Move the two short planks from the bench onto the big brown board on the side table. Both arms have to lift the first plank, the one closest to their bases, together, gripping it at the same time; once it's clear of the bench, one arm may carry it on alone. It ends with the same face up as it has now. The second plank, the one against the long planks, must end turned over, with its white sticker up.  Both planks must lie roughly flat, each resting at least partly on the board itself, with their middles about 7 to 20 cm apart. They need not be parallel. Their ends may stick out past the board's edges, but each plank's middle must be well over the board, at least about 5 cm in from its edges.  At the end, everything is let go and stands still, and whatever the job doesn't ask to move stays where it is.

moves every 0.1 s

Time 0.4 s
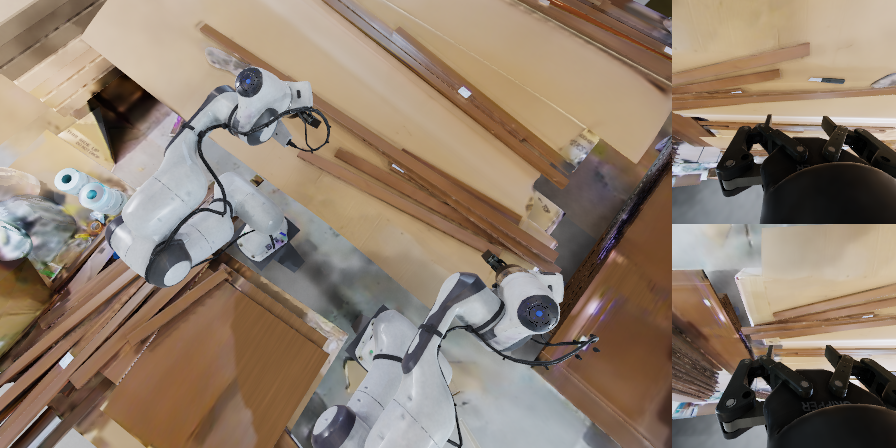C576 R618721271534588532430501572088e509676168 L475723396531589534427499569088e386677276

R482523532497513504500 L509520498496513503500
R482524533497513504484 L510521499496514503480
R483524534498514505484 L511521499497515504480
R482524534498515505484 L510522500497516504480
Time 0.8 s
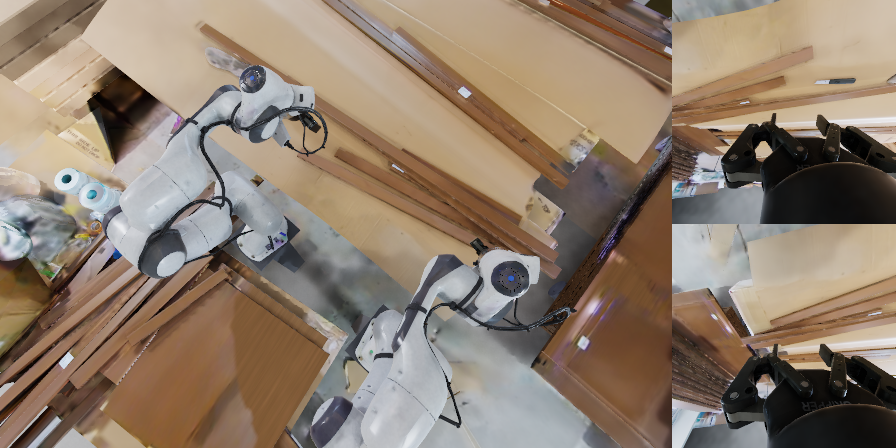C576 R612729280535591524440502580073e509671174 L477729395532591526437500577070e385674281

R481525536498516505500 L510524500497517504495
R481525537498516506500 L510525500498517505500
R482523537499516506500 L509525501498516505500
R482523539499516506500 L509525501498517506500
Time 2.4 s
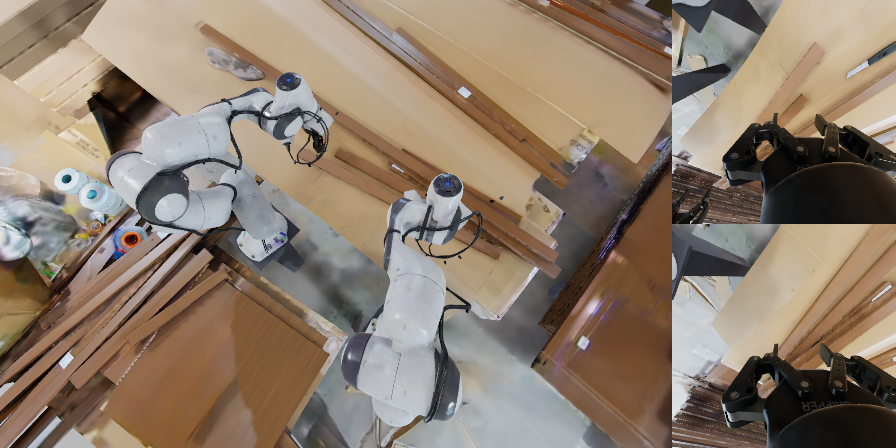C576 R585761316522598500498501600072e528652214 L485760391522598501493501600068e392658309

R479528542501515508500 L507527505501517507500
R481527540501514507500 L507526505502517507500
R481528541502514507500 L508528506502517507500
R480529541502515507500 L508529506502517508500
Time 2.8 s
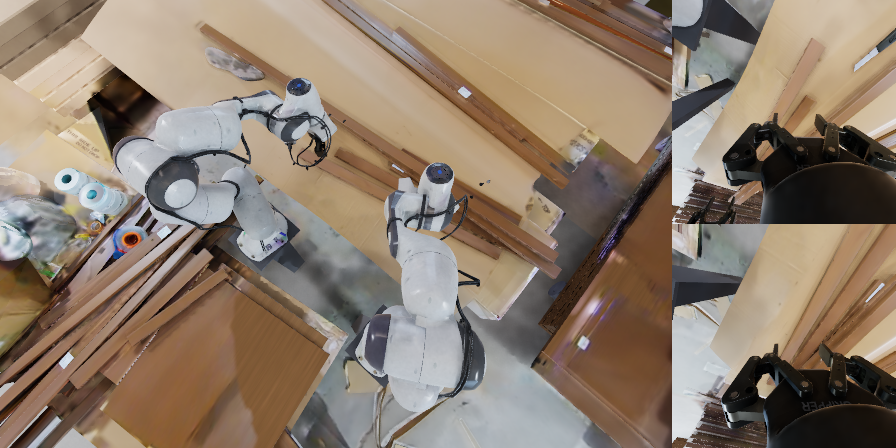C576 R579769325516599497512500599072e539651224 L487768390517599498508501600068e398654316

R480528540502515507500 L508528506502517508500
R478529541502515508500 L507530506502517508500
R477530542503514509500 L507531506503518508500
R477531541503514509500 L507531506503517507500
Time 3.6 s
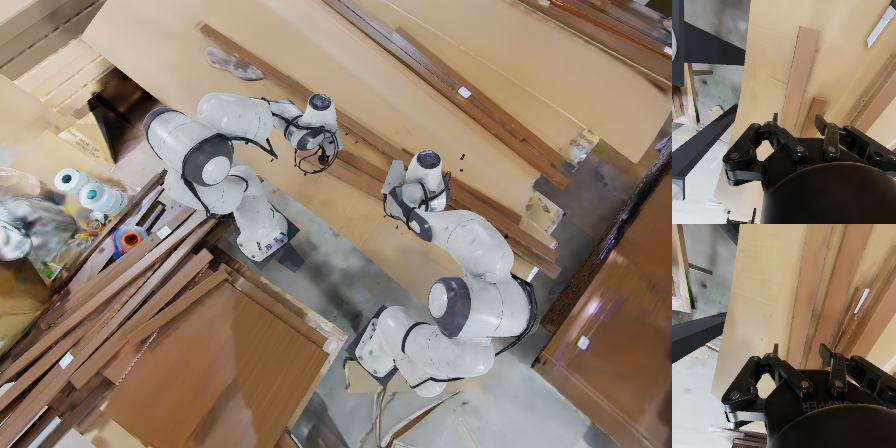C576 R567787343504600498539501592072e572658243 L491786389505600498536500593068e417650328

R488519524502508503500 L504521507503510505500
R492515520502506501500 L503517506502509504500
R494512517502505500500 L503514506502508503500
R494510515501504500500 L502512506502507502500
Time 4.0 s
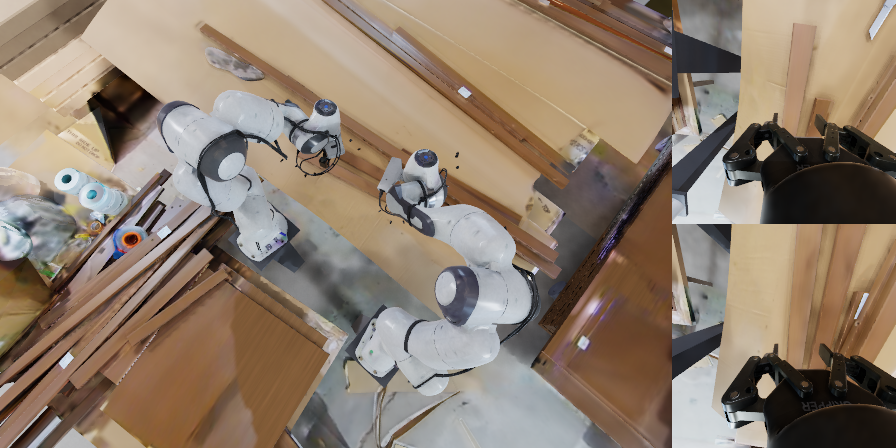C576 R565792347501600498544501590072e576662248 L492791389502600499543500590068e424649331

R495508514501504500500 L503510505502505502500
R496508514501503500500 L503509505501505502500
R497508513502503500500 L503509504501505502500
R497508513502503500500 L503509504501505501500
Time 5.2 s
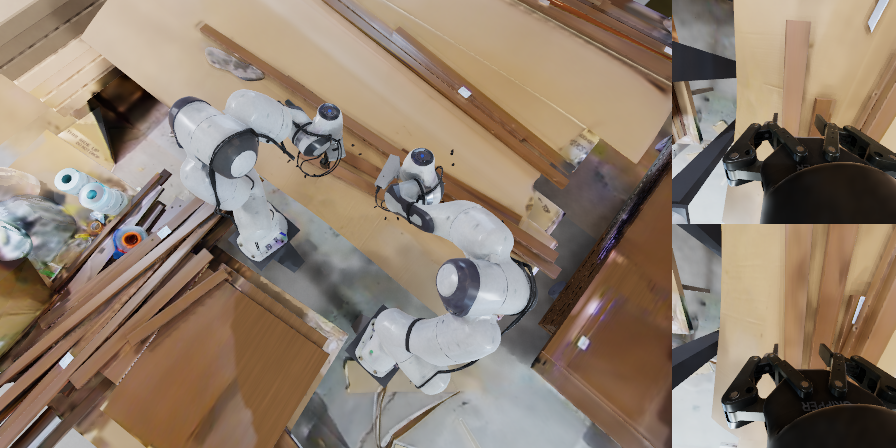C576 R563795351500600500548500588072e578665253 L493795390500600500548500588068e430649333

R500501502 L501501502
hold
hold
hold
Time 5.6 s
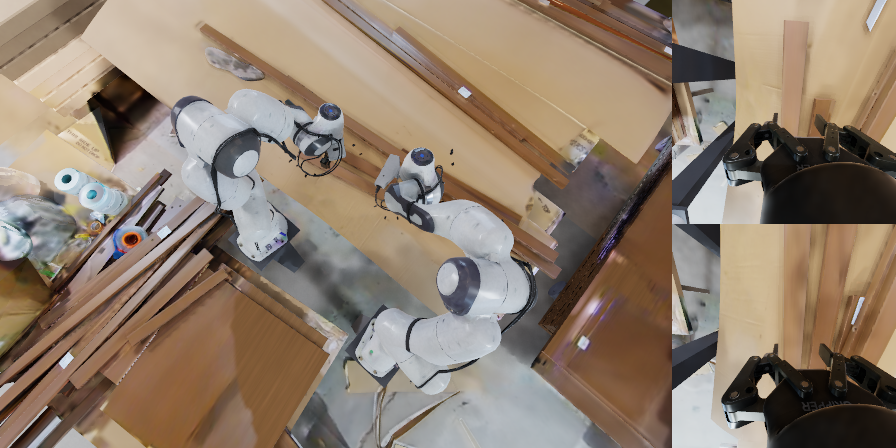C576 R563796351500600500548500587072e579666253 L493795390499600501549500587068e431650334

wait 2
R499514499500500500493 L499514498
R499527498500500500493 L498528497
R498528497500500501493 L497528496
R496532496 L496534495
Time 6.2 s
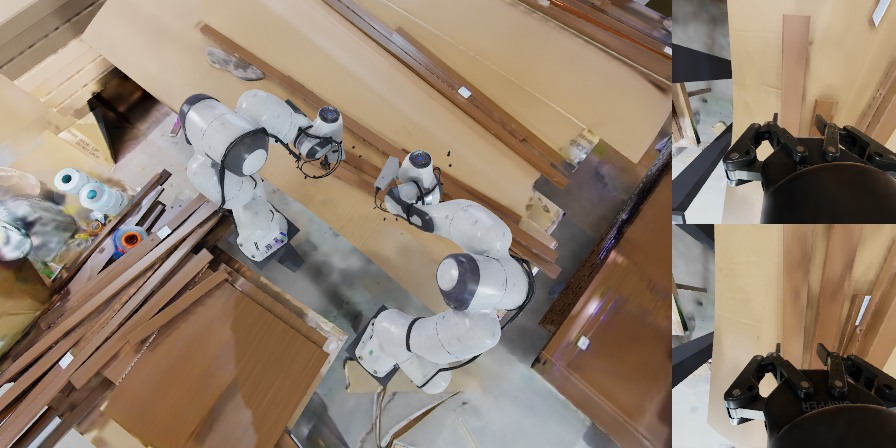C576 R563801351501600500548499588065e580668256 L493800391500600501549499587068e436650335

R497531497 L497533496
R498528498 L499530497
R498522498 L498525497
R498517499 L499521497
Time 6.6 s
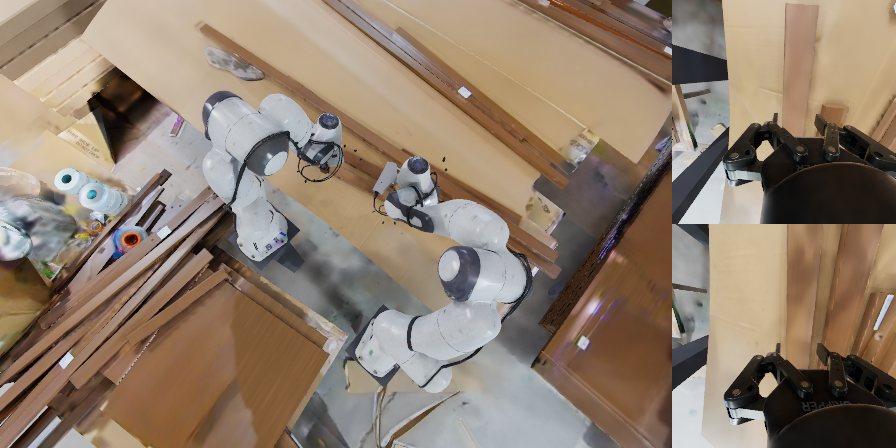C576 R563810350499600500548500588065e582671260 L492808390500600501549499587068e447652337

R499513501 L501517497
R500510502 L503514497
R501510502 L502512498
R500508501 L501510499
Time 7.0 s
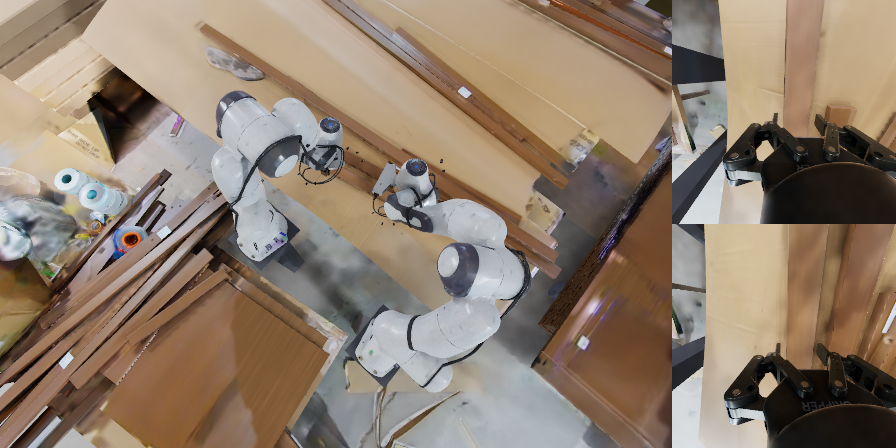C576 R562813350500600500548500588065e582673261 L492812390499600501549499587068e453654338

R500508501 L500510500
R500509501 L499510500
R500506501 L499508499
R500504501 L499506499
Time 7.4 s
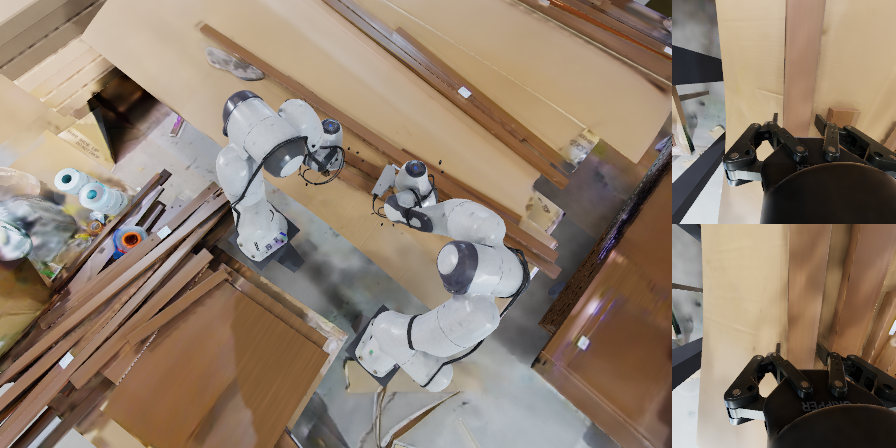C576 R562815350499600500548500588065e582675263 L492814390499600501549499587068e456655339

L500503498
R500499501 L500501498
R501499501500500499460 L501500498499499499460
R500499501500500499460 L500501498499499499460
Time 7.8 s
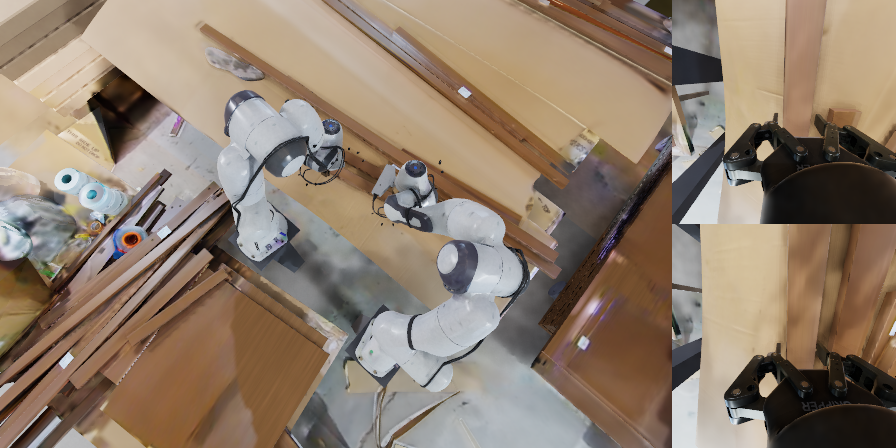C576 R562816351500600500548500588057e582675263 L492815390499600501549499587060e456656339

R500500500500500499460 L500501498499499499460
R500499498499500500460 L500501499499499499460
R500497497499500500460 L500500499499499500460
R500497497499500500460 L500500499500499500460
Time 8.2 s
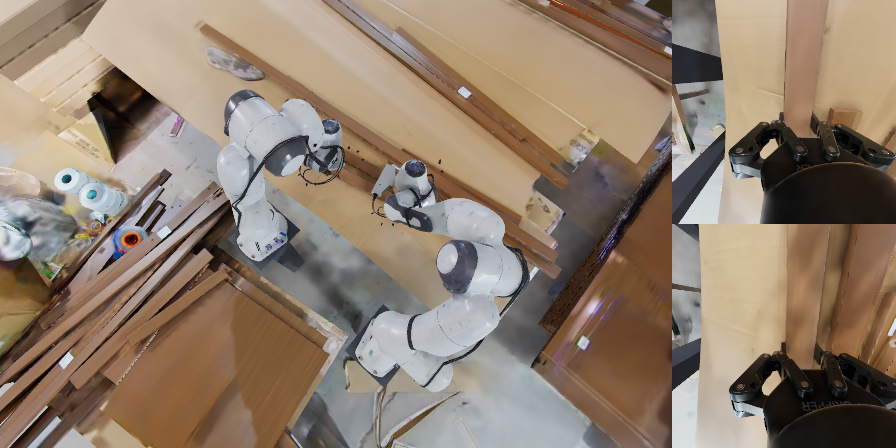C576 R562816351500600500548500588049e582675263 L492815390500600501549500587049e456656339

R500497497 L500500499500499500460
R500497497
R500497497
R500497497
R500497497
R500497497
R500497497
R500497497
R500497497
R500493497 L500498499
R500489496 L500495499
R498488494499502500490 L500494499500501500490
R497486491 L500492499
R495485489499504500490 L500491499500503500490
R494483486499505500490 L500489499500504500490
R495480486499504500490 L500486498500503500490
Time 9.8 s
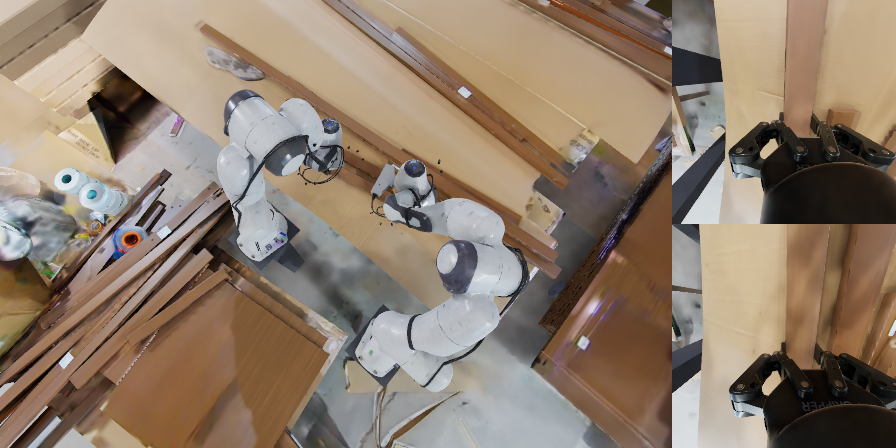C576 R561815351499600500550500587049e582675263 L492815391499600501550500586049e456656339

R496476486499504500490 L501483497
R499467487 L502474495
R500458487 L503465493
R501447487 L503454492
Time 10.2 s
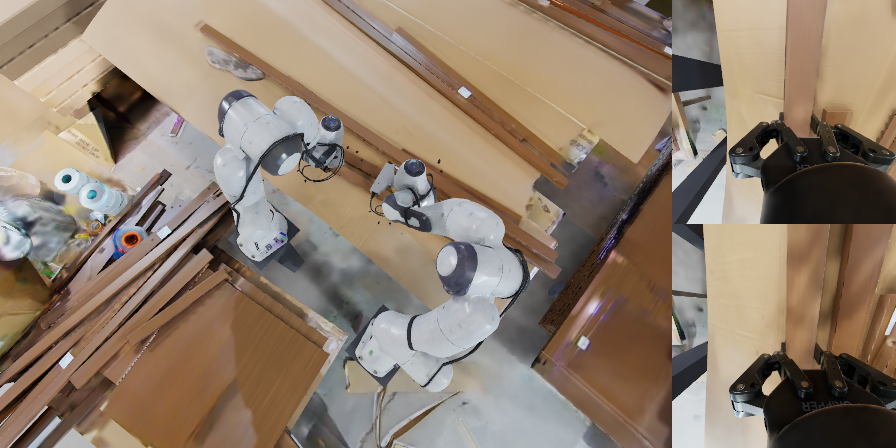C576 R560812351498600500552501586049e581673261 L492811392497600502553500585049e452654338

R502439487 L503447489498499497490
R503430487 L502438488498499497490
R502424487 L501432487498499497490
R501425487 L500431488499499497490
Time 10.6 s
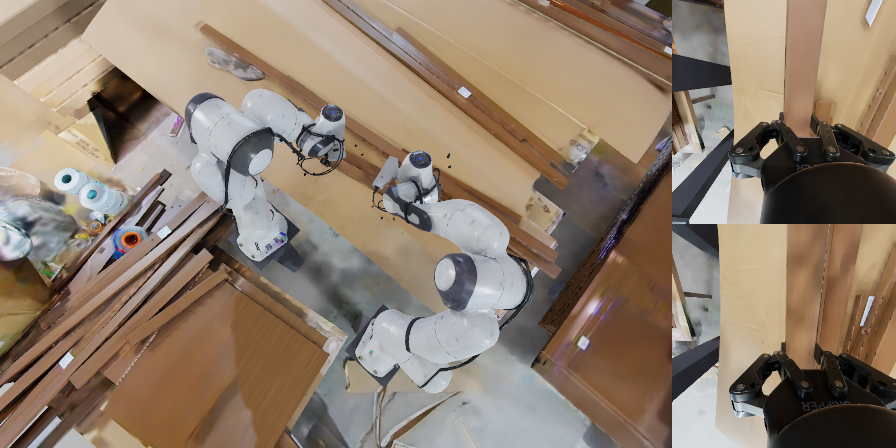C576 R561798350498600499552502585049e577666254 L493797393498600501553501585049e436650335

R499428488 L499434488499499497490
R499440488 L498445488
R498451488 L497456488
R498464489 L497468489501499500527
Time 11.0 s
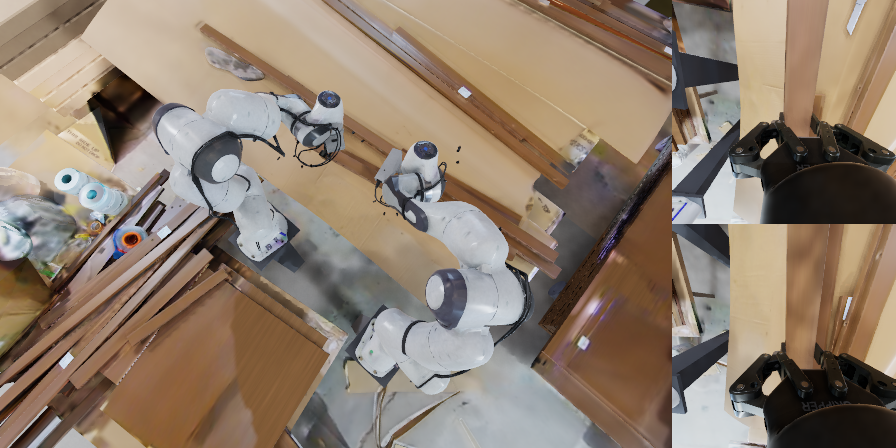C576 R561783350499600499552501585049e571659247 L493783392501600499553500585049e420649329

R498472490 L497476490501499501527
R498477491 L497482491501499501527
R498479491 L496485492501499501522
R502480490500498499490 L497473494501498501509
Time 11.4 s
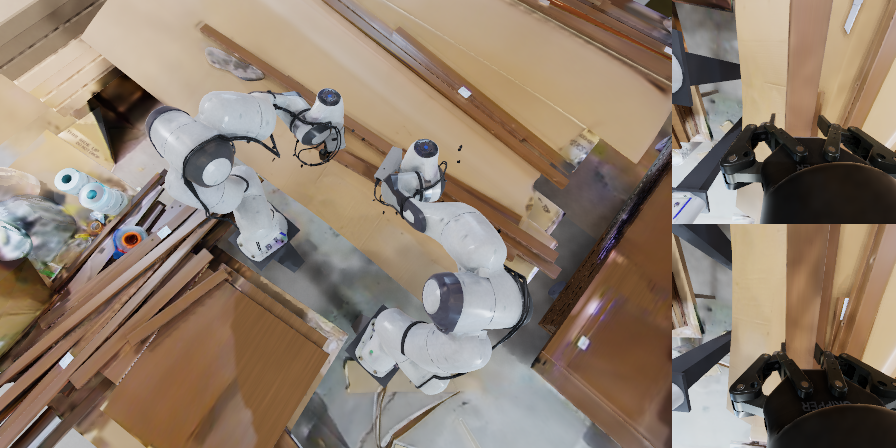C576 R560781350499600500553501585049e569658245 L494780391501600499553500585076e416650328

R505480490 L499459495
R505481490 L499461495
R508482489500497499490 L508457495
R510482488500496499490 L514459494
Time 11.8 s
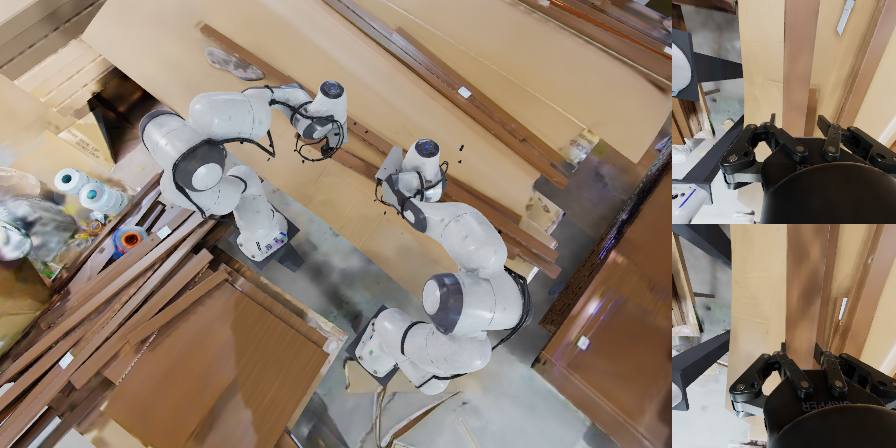C576 R562780350499600500552500586049e569658245 L496771391501600499553500585075e413650326

R510482488500495499490 L515465493
R514482487500494499490 L522472492
R518483486500492499490 L529478490
R524483485500490499490 L534484489499497501500
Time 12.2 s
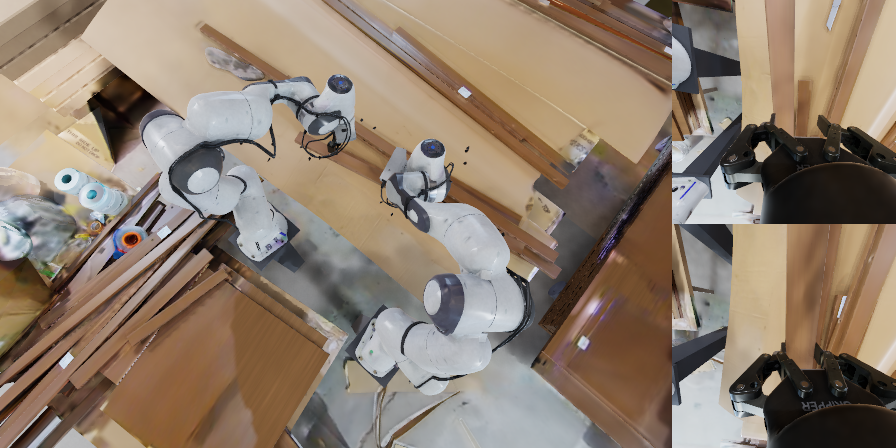C576 R566779350499600500547500588049e570658244 L503763390502600501554498584075e413650325

R528483484500488499490 L538490491499497502500
R533484483500485499490 L540496493499497503500
R537484482500483499490 L542500495500496504500
R539485482500479499490 L543503497500496504500
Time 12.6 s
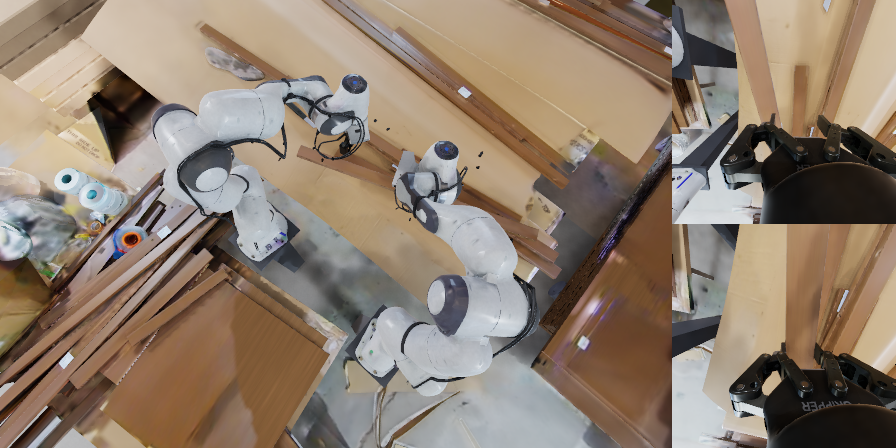C576 R574779348499600500536500593049e571657243 L513760388503600500554498584075e418649327

R540485482500476498490 L544504498500496504500
R536485483500475498490 L543507498500497503500
R532485484500474498490 L543510499500497503500
R523485484500474499490 L540517499500496503500
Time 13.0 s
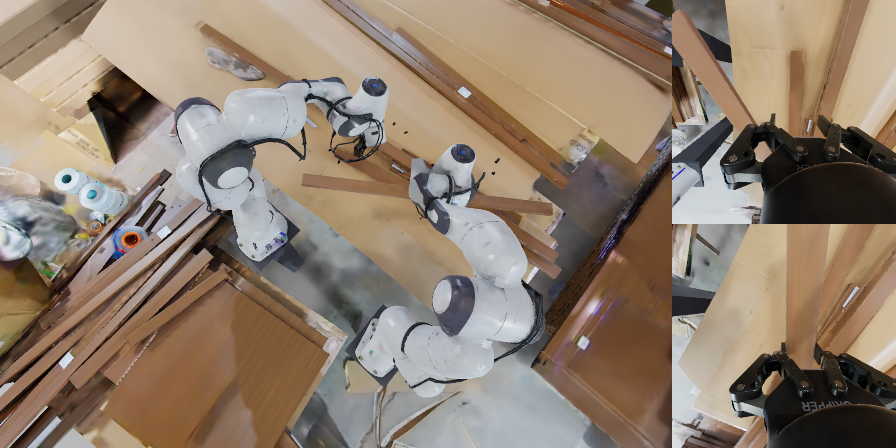C576 R586779346499600500509500600049e574657241 L527762386502600500554499584075e431649330

R516485484500473499490 L537523500500496502500
R505484483500473499490 L532530500501496502500
R496484481500473499490 L527534501501497502500
R483484477500473498490 L521537500501497502500
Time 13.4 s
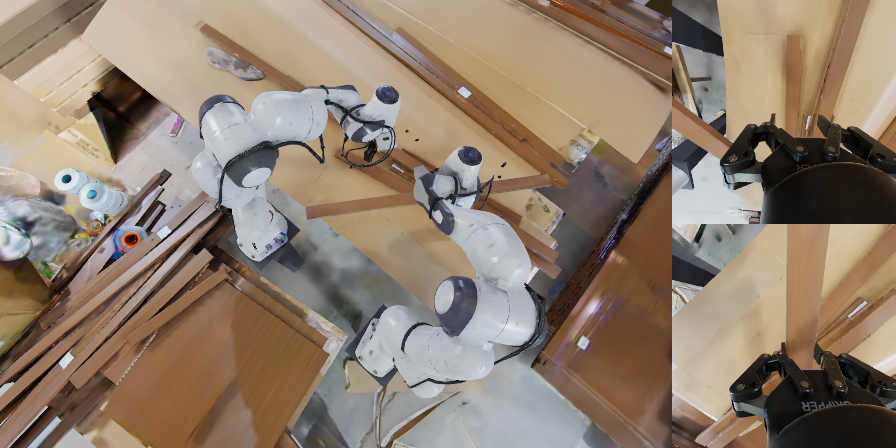C576 R589780344498600500482500598049e574657240 L535771386501600500553500585075e443651331

R475484474500473498490 L517539500501497501500
R468484471501475497490 L513540501501497501500
R467485471501477497490 L510538501
R477486474501484496490 L507528501
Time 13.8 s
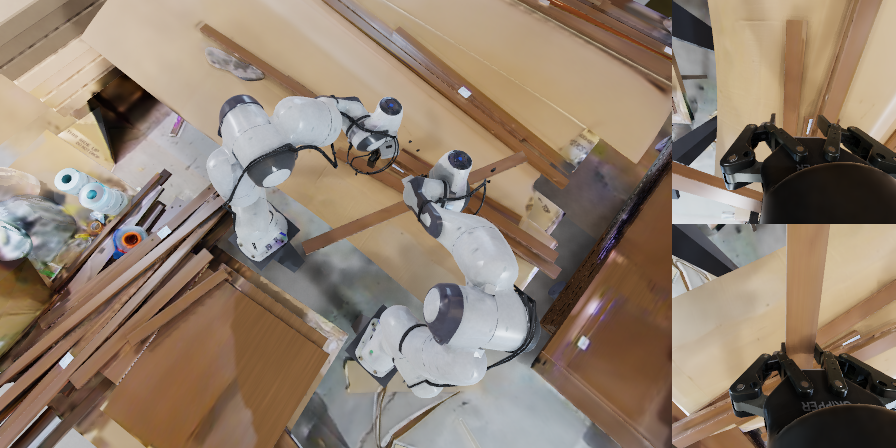C576 R578779339496600499458499591049e567654237 L539783386500600500551499586075e453653333

R483487476501487495490 L505524501
R487487480502490496490 L504519501
R487488483502491497490 L504517501
R489488485502492497490 L503514501
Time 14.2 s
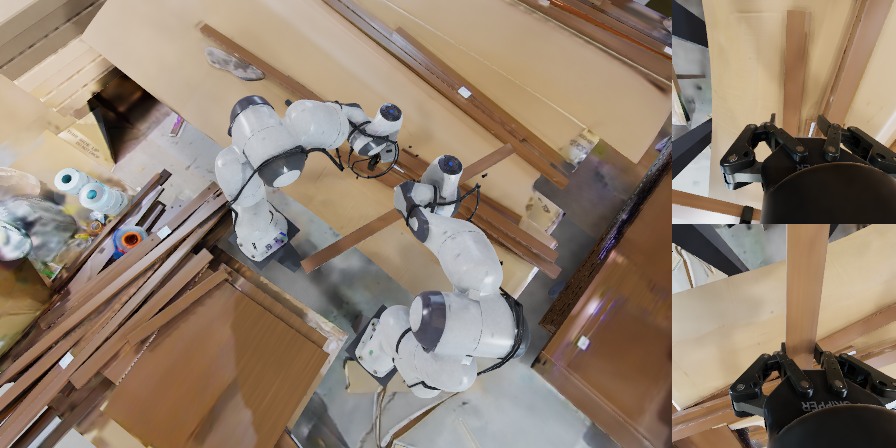C576 R573778335497600499448500586049e560652234 L540789386500600500551500586075e458655334

R491488487502493497490 L502512501
R492488489502495497490 L502510501
R493489489502495497490 L502509501
R493489490502496497490 L501508501
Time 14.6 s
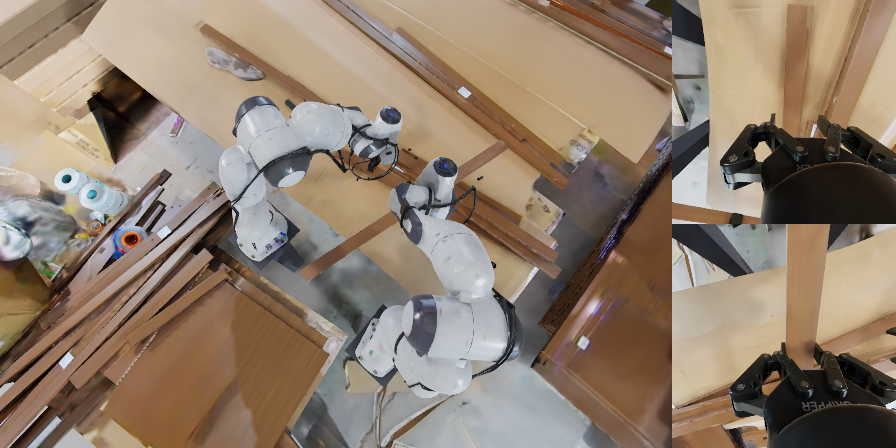C576 R569778333497600499444499583049e557652233 L540792385500600501551500586075e460656334

R493489490502496497490 L501508501
R494489490502496497490 L501508501
R497488491502497496490 L501506502
R500488492502498496490 L501504502
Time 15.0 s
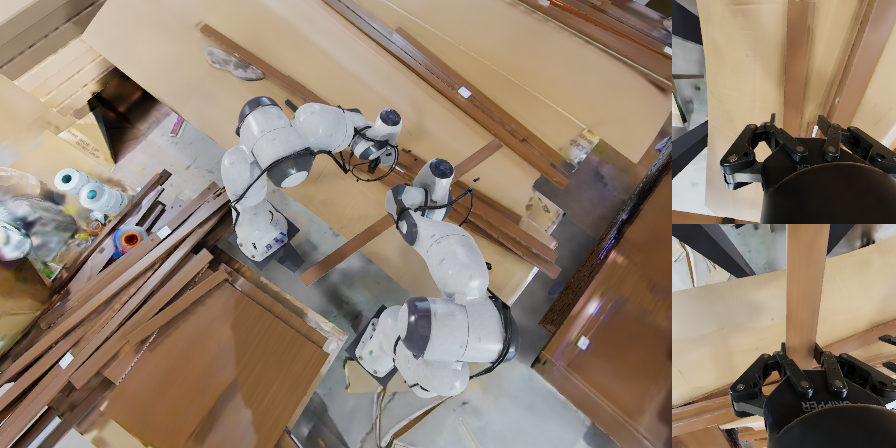C576 R567778332497600498442500581049e554651232 L540795385500600501551500586075e462657334

R502488494502498497490 L500501502
R502489494502499497490
R502489495502499497490
R503489495502500497490
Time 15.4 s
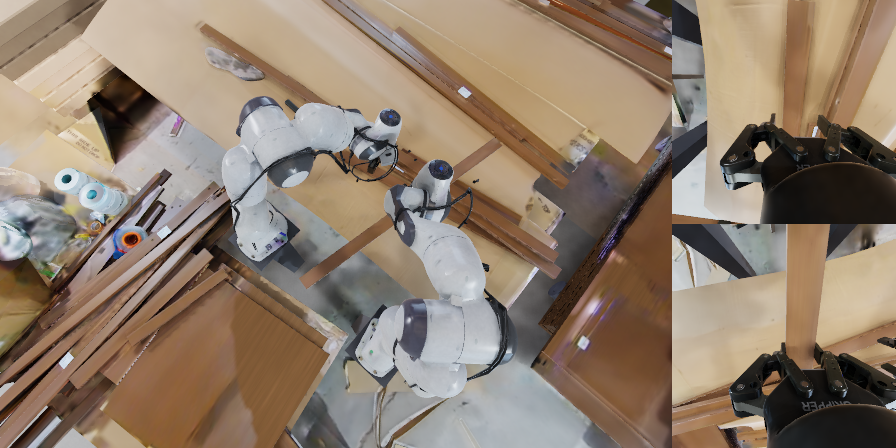C576 R566778331497600499441499581049e552651231 L540795386500600501551499586075e462657334

R504490497502500497490
R505490499502500497490
R505492501501500497490
R504496502
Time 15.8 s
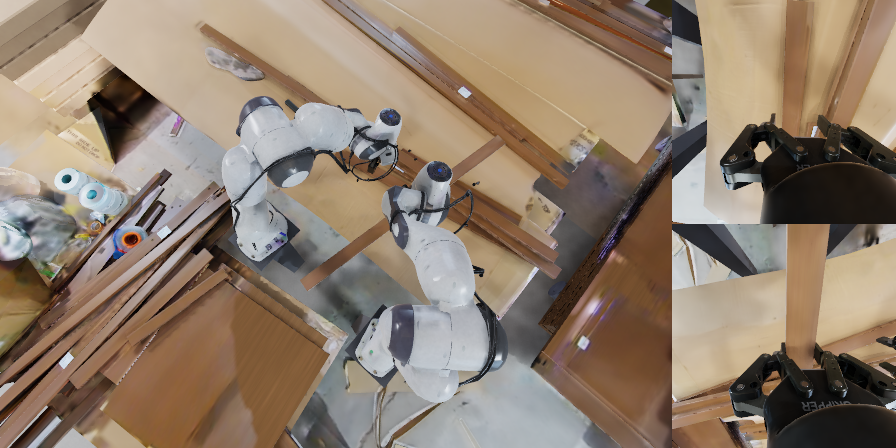C576 R567775331500600500440500580049e548650229 L540795386500600501551499586075e462657335

R502499502
R501501501
R500502501
R499502501
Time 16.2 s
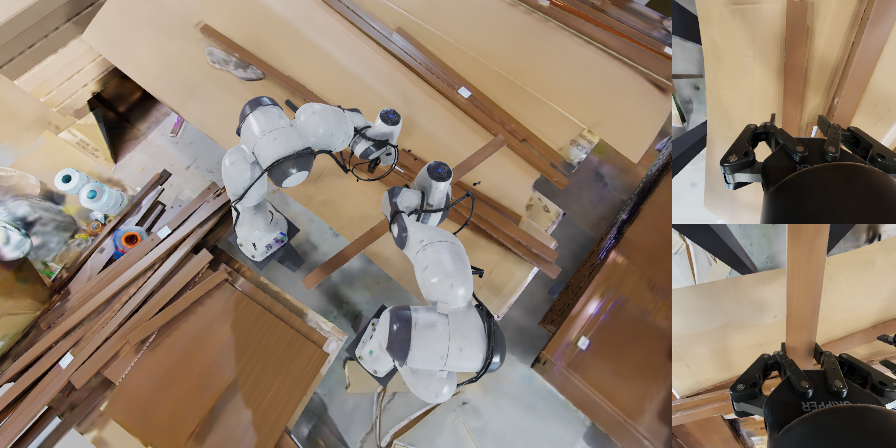C576 R568775331501600501441500581049e547650228 L540795386500600501551499586075e462657335

R498502501
R498502502
R498502502
R498502502
R498502502
R498502502
R498502502
R499501502
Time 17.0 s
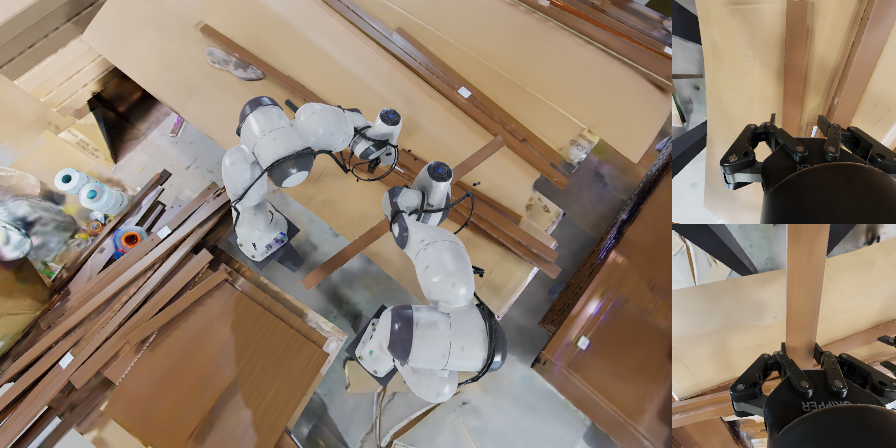C576 R567776330500600500441500581049e548650229 L540795386500600501551499586075e462657335

R500500502
R500498503
R501498502
R501498501
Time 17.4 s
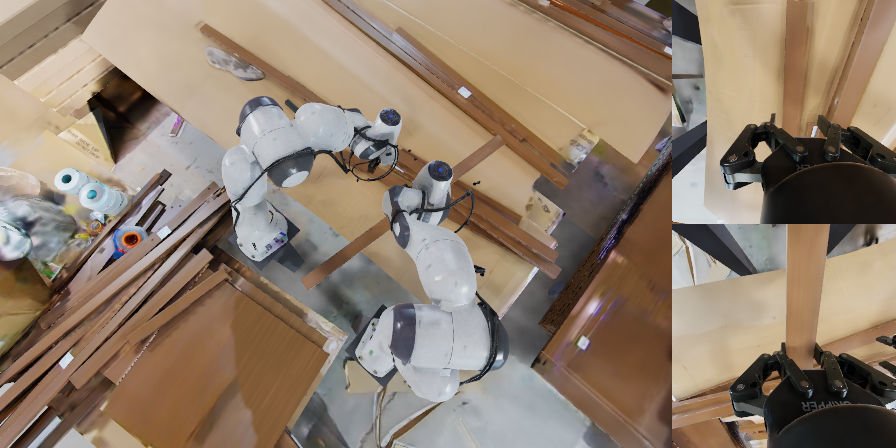C576 R567776331500600500440500580049e548650229 L540795386500600501551499586075e462657335

hold
hold
hold
hold
R491500493 L501515501
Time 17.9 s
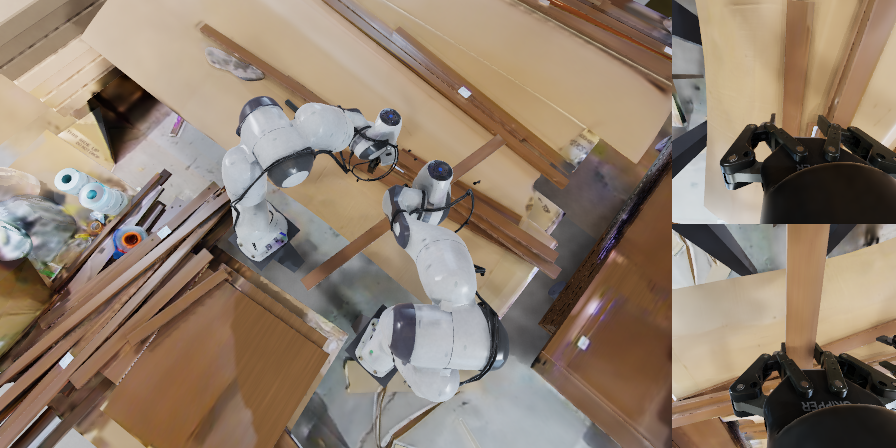C576 R567775331500600500440500580049e548650229 L540795386500600501551500586075e463658335

R481500487500499500490 L501529502
R470500478 L501542502
R462500471501498500490 L502550504
R472498471501498498490 L503541504
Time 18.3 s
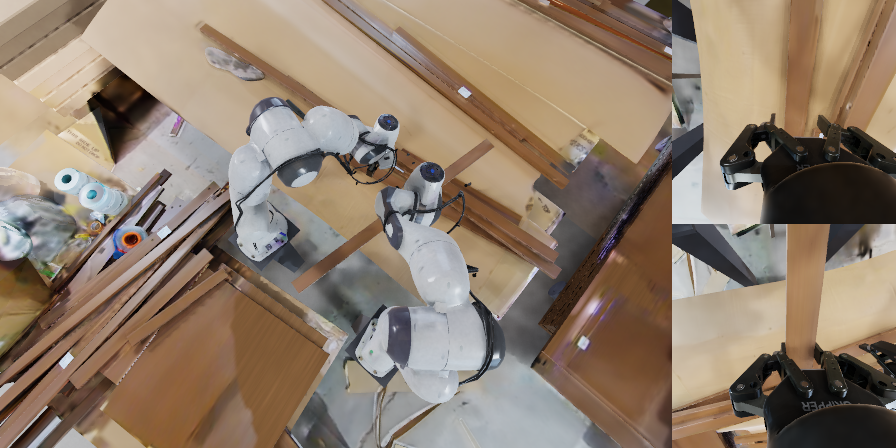C576 R557777328496600498439499580049e546650228 L539805385499600499550501586075e468661336

R476495467502498496490 L504533505
R478493465503498495490 L505524505
R481493468503498495490 L505516505
R479494466503498495490 L504512505
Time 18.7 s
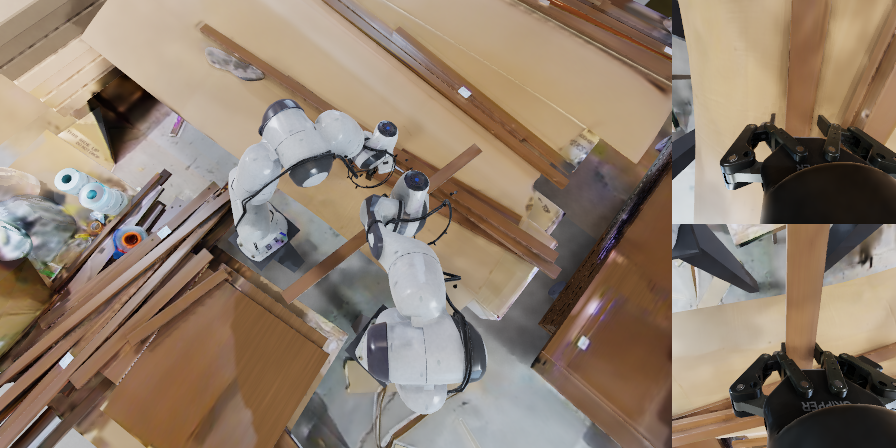C576 R547778321497600497438500578049e537651222 L539813385498600499550501586075e474665338

R476494465503498496490 L504510504
R480495468503499497490 L504507504
R479495467503499497490 L503505504
R478496466504499497490 L503503504
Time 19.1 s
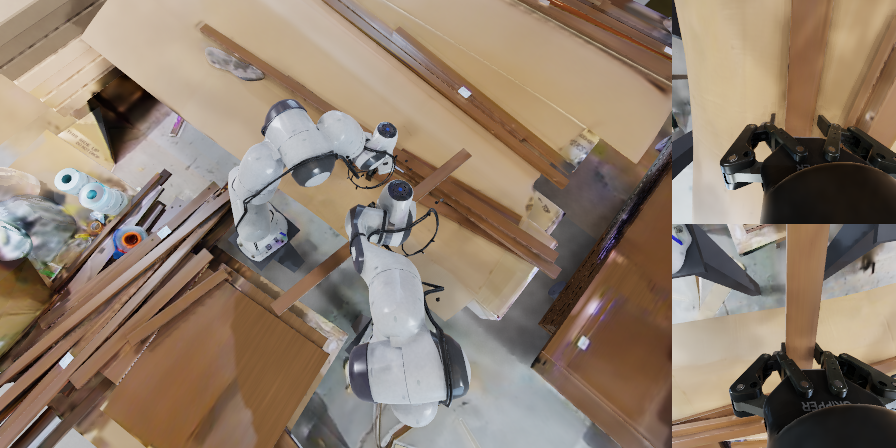C576 R538778315498600497436501577049e530651215 L540814385499600499550501586075e475666339

R482496469504499497490 L503502504
R480496468504500497490 L503501504
R479496467504500497490 L503501503
R482496471504501498490 L502501503
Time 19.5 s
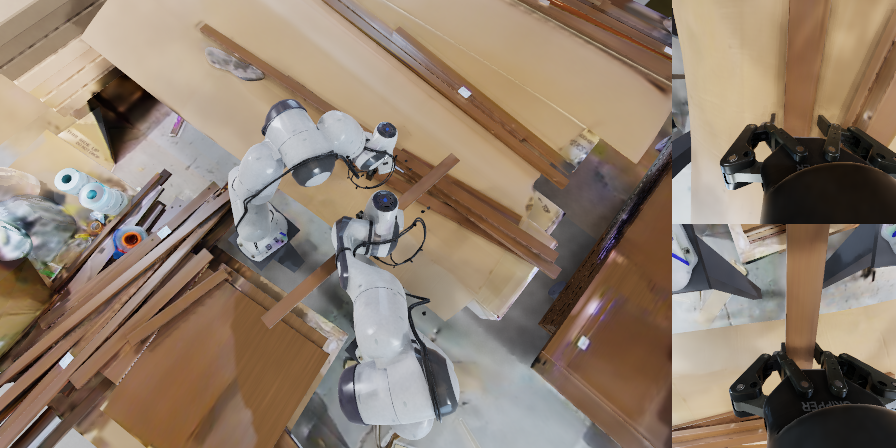C576 R527779306498600496434502575049e525653205 L540814386499600500551500586075e475666339

R480497470505502498490 L501502501500500499460
R479498469505502498490 L500502501500500500460
R483498472505502498490 L500501500500500500460
R481499471505502498490 L500500500500500500460
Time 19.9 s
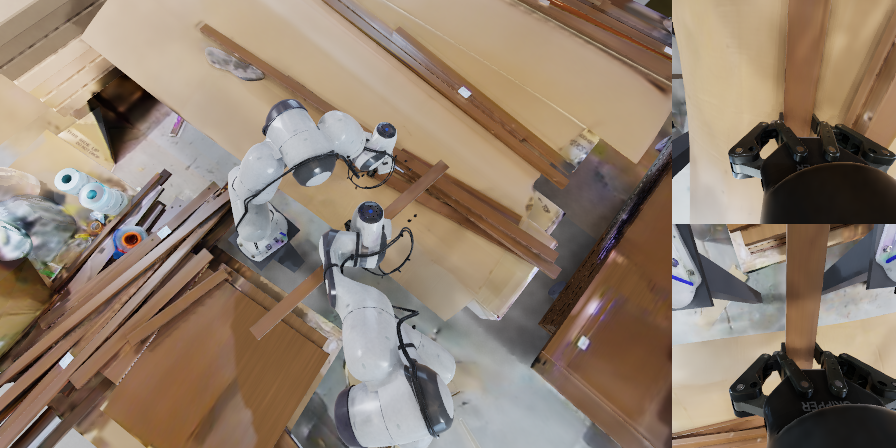C576 R517779298498600496433502574049e523655196 L540815386500600500551500586049e475666339

R479500471505502498490 L501500500500500500460
R483500475505502498490 L501500500500500500460
R481501474505502498490 L501500500500500500460
R480502473505502498490
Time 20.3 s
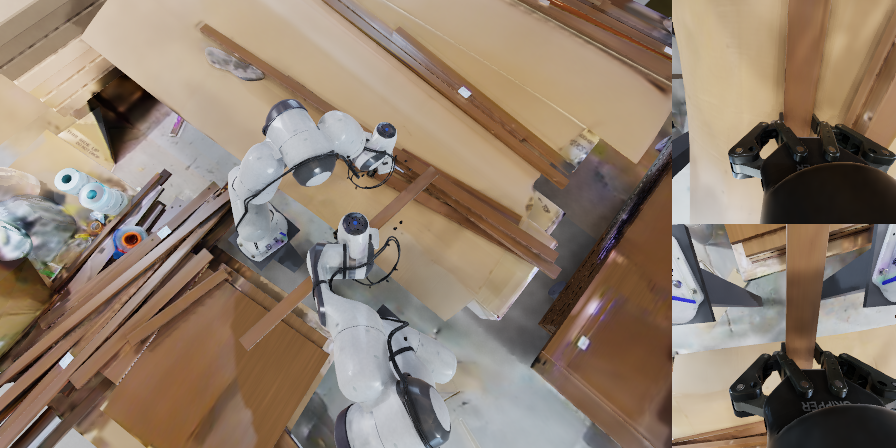C576 R507780290499600495432502573049e522657189 L540815386500600500551500586049e475666339

R484501476505502498490
R482502475505502498490 L500494500
R481503475506502499490 L500489499
R484503478506502499490e493522457 L500487499
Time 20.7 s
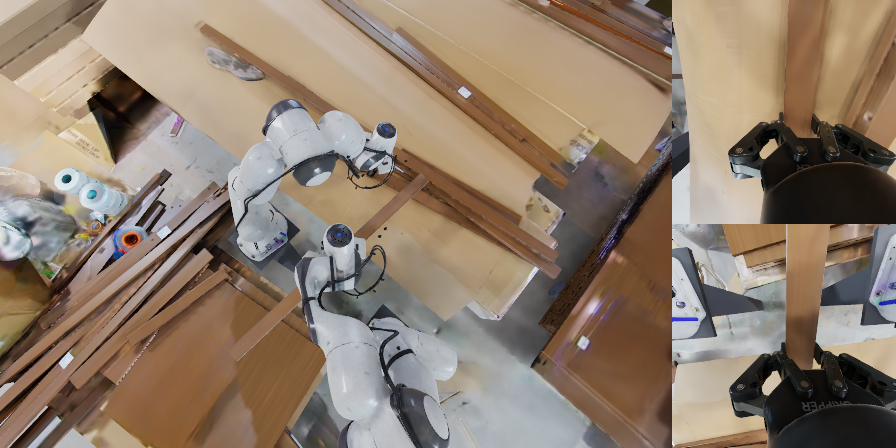C576 R499782283499600495431503573049e523659184 L540815386500600500551500586049e475666339

R483504477506502499490e494523458 L499485498500502500490
R482505477506502499490 L498484497500503500490
R486504482506503499490 L498484497500504500490
R484505481506502499490 L496482494500506500490
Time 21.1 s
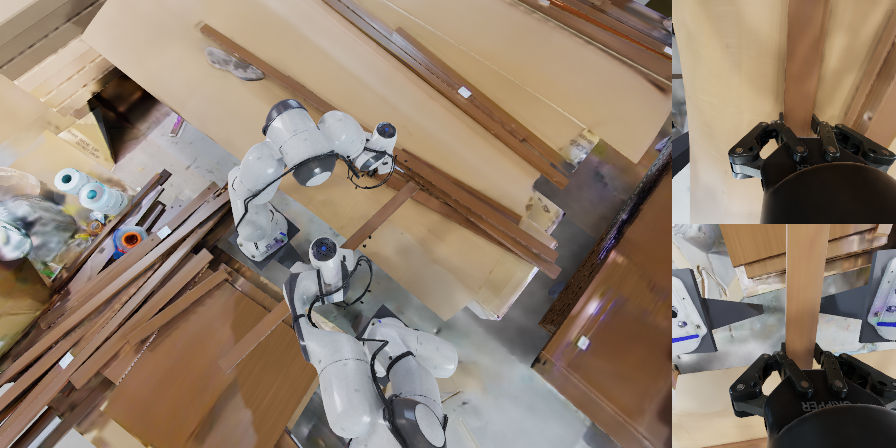C576 R489784275500600495431503572049e523661178 L540815386500600500551500586049e475666339

R481506481505502500490 L495481492500509500490
R483504485505502501490 L494481491500510500490
R479505485506502501490 L492481489500510500490
R476506485506502501490 L489482487500510500490
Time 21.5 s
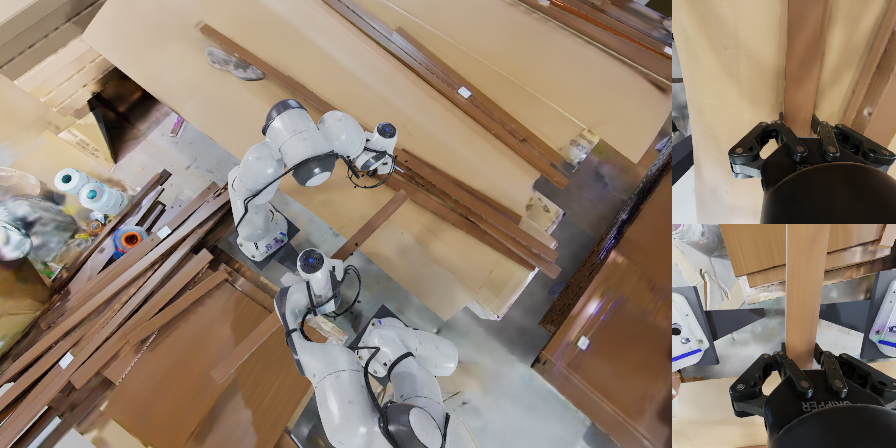C576 R481788265501600494430505571049e523663175 L541815386500600500554500584049e475666339

R478506489506502501490 L488482487500509501490
R476508488506502501490 L486482486500509501490
R474510488506501502490e493515480 L485482486500509500490
R477509491506502502490e493514482 L485483487501508500490
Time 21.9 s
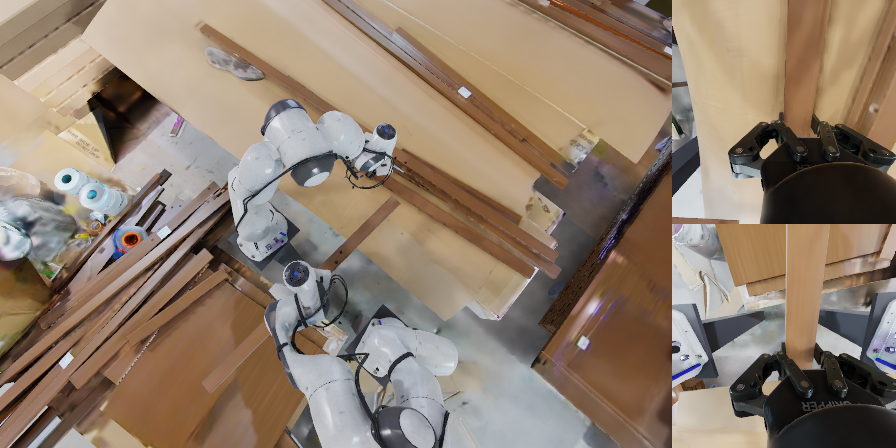C576 R471791258502600495429505570049e523664173 L540814384500600499558500582050e474665339

R476511490506501502490 L485483486501508500490
R475513491506502502490 L485483486501508500490
R478512494505502502490 L485483487501508500490
R476514494505502502490 L487487489501507500490
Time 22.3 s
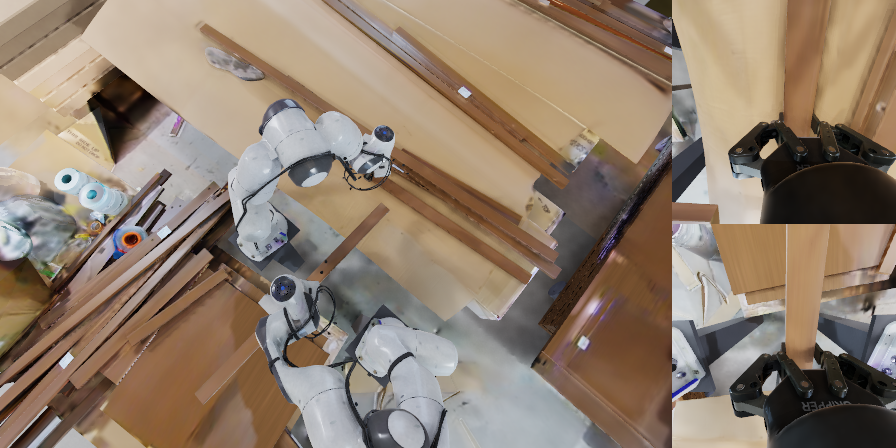C576 R463795250502600497428504569049e521666171 L538814382500600499560500580050e473665338

R473515494504502502490 L488491491501507501490
R476514497504502503490 L490492493501506501490
R474516495504502503490 L491493494501506501522
R472517494503502503490 L492495495501505500522
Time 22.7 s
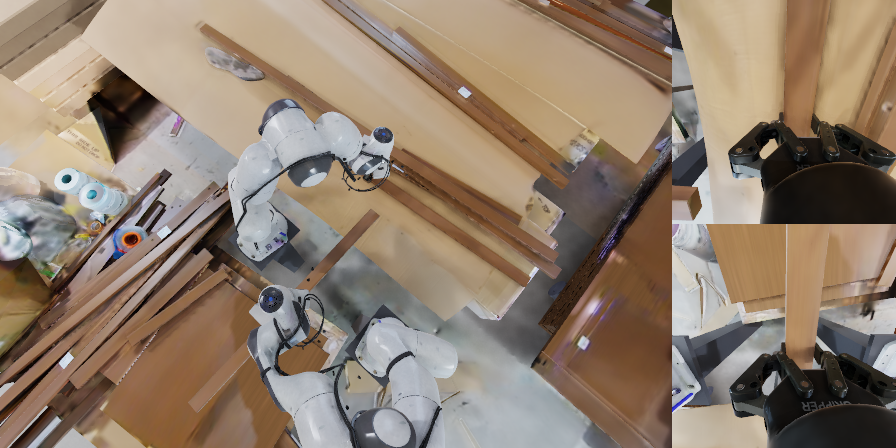C576 R454799243502600497427504568049e518668171 L538815381500600499561500580052e473664338

R476516496503502503490 L492495496501505500522
R474518496504502503490 L492495496501504500517
R472520496504502503490 L491494497501503501505
R476518499505502502490 L491494498
